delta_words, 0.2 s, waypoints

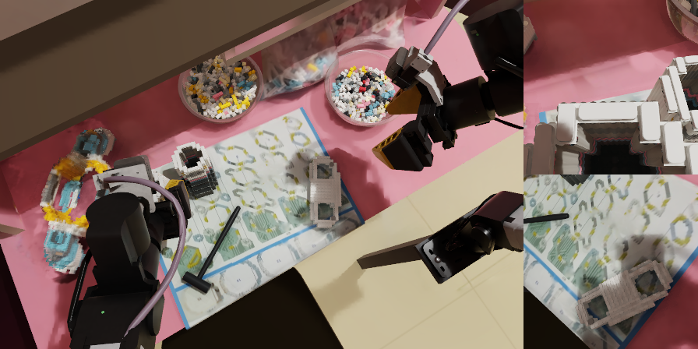R 187 512 222, -69 73 1, 39 37 84, 93. L -178 586 145, -13 64 76, 98 -4 20, 63. Camera 728, 0 96 28, 100 0 0

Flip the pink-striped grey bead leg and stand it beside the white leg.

R right 7 up 3 away 2 tipaway 2 ccw 6 tipleft 1 open 1 L left 3 down 41 near 3 tipnear 4 tipleft 2 close 17
